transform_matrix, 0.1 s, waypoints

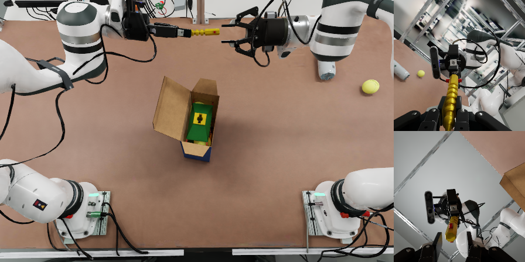R 427 -56 496, -2 100 0, -70 -2 -71, 40. L 427 55 500, -9 -99 -10, -75 0 66, 19. Camera -81 21 1039, 35 1 -94, 0 -100 -1
right matrix: 0.710 -0.704 -0.023 0.427 0.017 -0.015 1.000 -0.056 -0.704 -0.710 0.001 0.496; gripper: 0.040
left matrix: 0.658 -0.748 -0.093 0.427 -0.136 0.003 -0.991 0.055 0.741 0.664 -0.100 0.500; gripper: 0.019

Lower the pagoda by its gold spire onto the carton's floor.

right matrix: 0.716 -0.698 -0.017 0.433 0.010 -0.015 1.000 -0.039 -0.698 -0.716 -0.004 0.498
left matrix: 0.659 -0.746 -0.093 0.429 -0.141 -0.001 -0.990 0.054 0.739 0.665 -0.106 0.499; gripper: 0.000
